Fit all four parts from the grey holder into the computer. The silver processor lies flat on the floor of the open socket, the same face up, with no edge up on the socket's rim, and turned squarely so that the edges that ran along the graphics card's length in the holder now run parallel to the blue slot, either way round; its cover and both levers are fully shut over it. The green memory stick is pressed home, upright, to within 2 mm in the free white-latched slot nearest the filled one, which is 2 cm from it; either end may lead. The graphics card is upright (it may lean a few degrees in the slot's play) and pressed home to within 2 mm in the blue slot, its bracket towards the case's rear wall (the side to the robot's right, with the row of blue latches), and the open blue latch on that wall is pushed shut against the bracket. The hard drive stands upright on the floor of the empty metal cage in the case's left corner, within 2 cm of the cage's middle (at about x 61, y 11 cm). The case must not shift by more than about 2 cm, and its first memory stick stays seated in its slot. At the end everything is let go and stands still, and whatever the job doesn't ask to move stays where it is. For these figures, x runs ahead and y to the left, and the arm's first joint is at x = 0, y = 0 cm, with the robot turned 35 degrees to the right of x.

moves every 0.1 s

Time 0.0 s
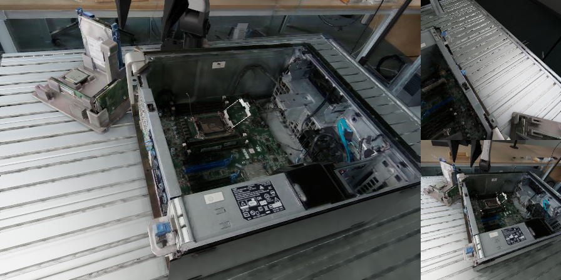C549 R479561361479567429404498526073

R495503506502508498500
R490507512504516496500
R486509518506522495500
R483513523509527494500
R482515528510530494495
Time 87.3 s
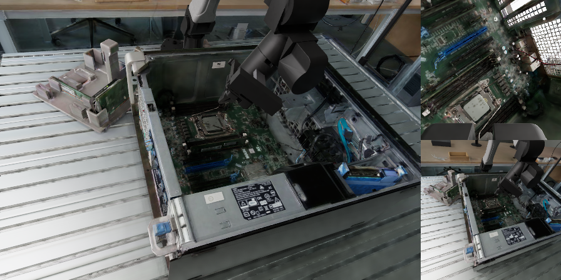C549 R519597364454588491413457523000

R496507478500515501500
R497510479500514501500
R497508480499513501500
R496507482498511501500
R496508485499510501500
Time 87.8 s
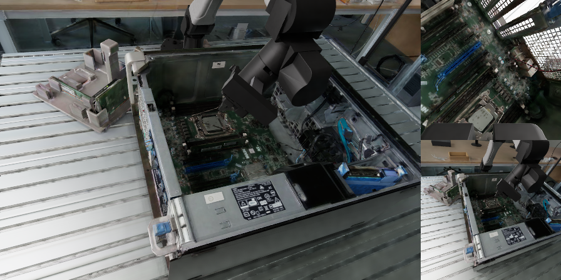C549 R519597357453588494416458534000

R496510487498510501500
R495512486498511501500
R495513485497512501500
R495514484496513500500
R495514485496513500500
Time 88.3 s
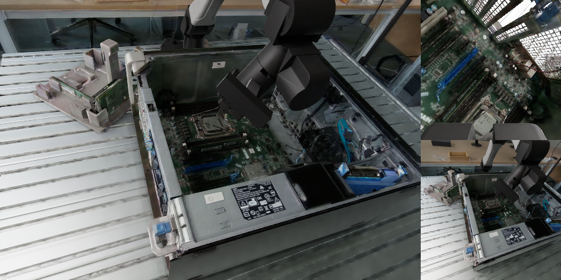C549 R519597355453588495419460542000

R496513487497511501500
R497512488498508501500
R497512491499506501500
R497512492500505501500
R497512492500505501500
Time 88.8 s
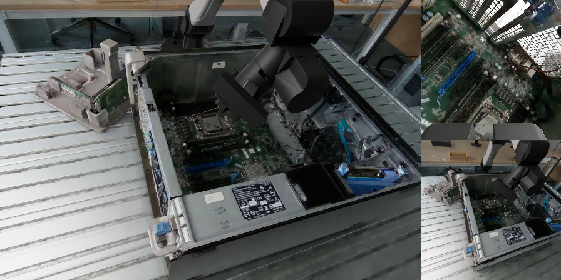C549 R519597353453588495421461547000

R497511492500504501500
R497510493500504501500
R497506495
R498501496
R499499498
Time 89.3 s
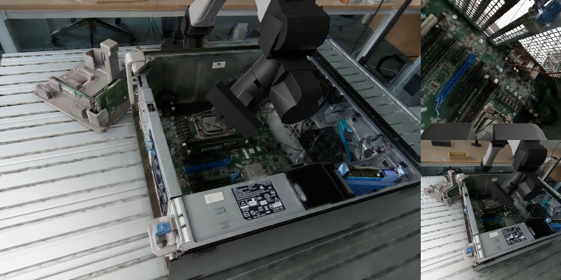C549 R518600352452588497423460550000

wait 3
R502507500
R504514501
R499519501
R496523500
R494523498
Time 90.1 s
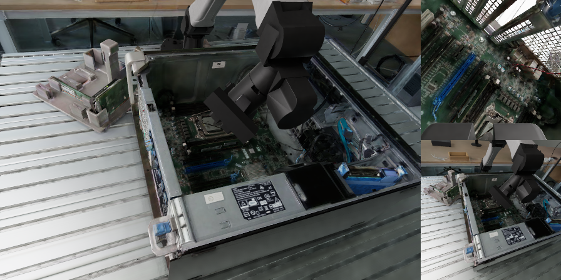C549 R517604352452588498424459550000

R493522497
R494519497
R496517498
R497516498
R497517500502497500500
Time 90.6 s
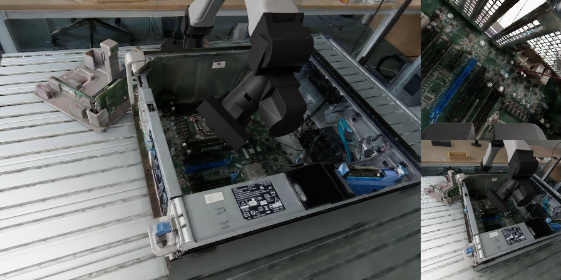C549 R516608351452588497424461552000

R497516502503497500500
R496517502503497500500
R497518503504497500500
R497517504504497501500
R498514504504497501500
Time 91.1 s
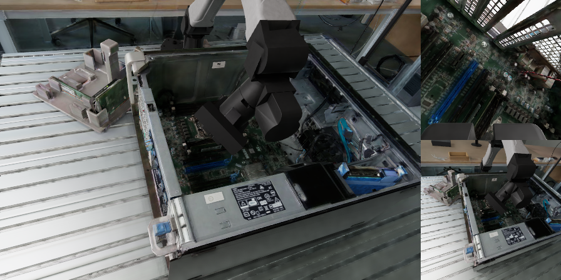C549 R515611350452588497424461552000

R498512505503497500500
R498510505503497500500
R498510505503497500500
R499508504503498500500
R499506503502498500500
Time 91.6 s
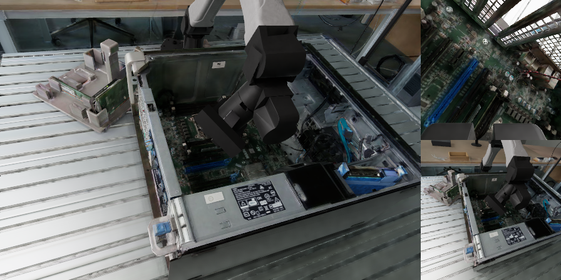C549 R515613351452588497424460551000

R500504502
R500503502
hold
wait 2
R501491501501498500500
R501482501502497500500
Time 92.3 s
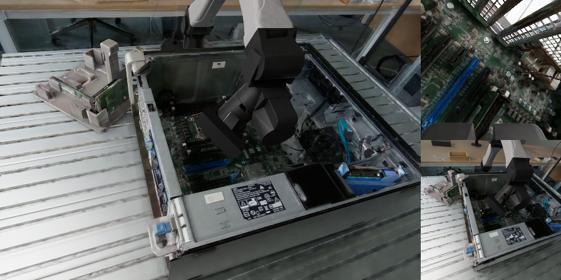C549 R515613351452588497423459549000

R504474511506490500500
R508467520508484500500
R509470534510481501500
R511472545510479500500
R511474545508481500500
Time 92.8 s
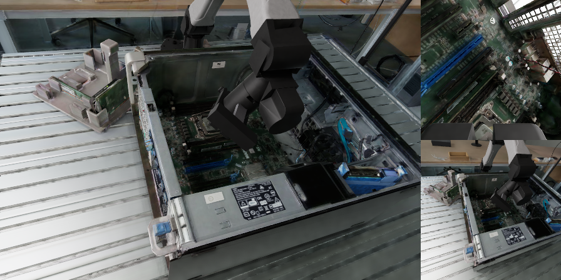C549 R516610361450587500417453529000

R509481540507482499500
R508487534506483498500
R507491526505486498500
R508495514502488497500
R510499505500490496500
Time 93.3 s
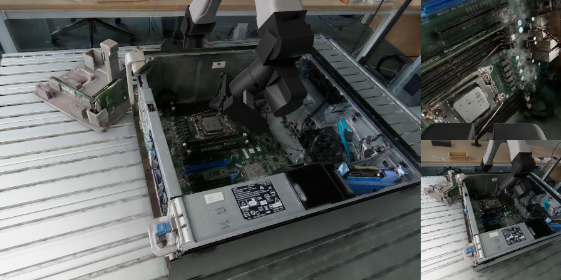C549 R516610373448585502415448507000

R509502501498493495500
R510503499497495495500
R510501497496497495500
R510500497495498495500
R510501497496498496500
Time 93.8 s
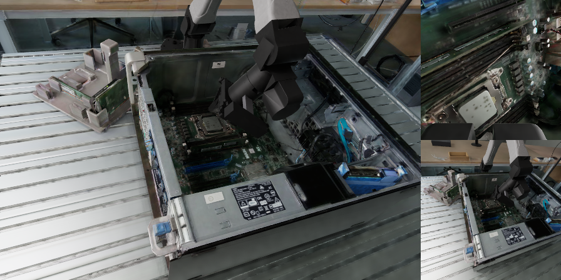C549 R516614373449586501414449504000

R510502499497499496500
R510502498497499496500
R509504499497499497500
R509504500497499497500
R509503500497499497500
